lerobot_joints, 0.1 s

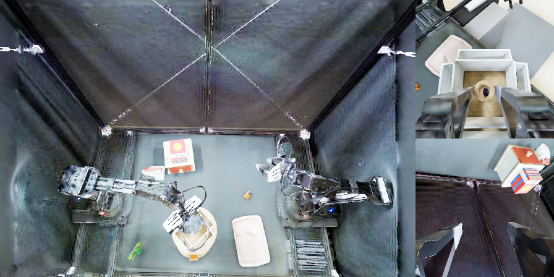R joints -2 -46 31 -36 66 69, 114 -233 352, 56 55 -62, -49 82 29, 53. L joints -7 -2 -5 -22 70 41, -133 45 319, -41 -39 -82, -68 73 0, 28. Camera -224 9 1256, 44 -1 -90, 1 -100 2
{"right_j1.pos": -1.8, "right_j2.pos": -45.9, "right_j3.pos": 31.1, "right_j4.pos": -35.9, "right_j5.pos": 66.3, "right_j6.pos": 69.4, "right_grip.pos": 87, "left_j1.pos": -7.1, "left_j2.pos": -2.1, "left_j3.pos": -4.8, "left_j4.pos": -22.4, "left_j5.pos": 69.7, "left_j6.pos": 41.0, "left_grip.pos": 46}

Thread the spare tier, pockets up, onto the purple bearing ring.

{"right_j1.pos": -1.7, "right_j2.pos": -44.7, "right_j3.pos": 31.4, "right_j4.pos": -36.1, "right_j5.pos": 66.4, "right_j6.pos": 69.6, "right_grip.pos": 89, "left_j1.pos": -8.3, "left_j2.pos": -2.5, "left_j3.pos": -4.5, "left_j4.pos": -23.2, "left_j5.pos": 69.6, "left_j6.pos": 42.0, "left_grip.pos": 0}
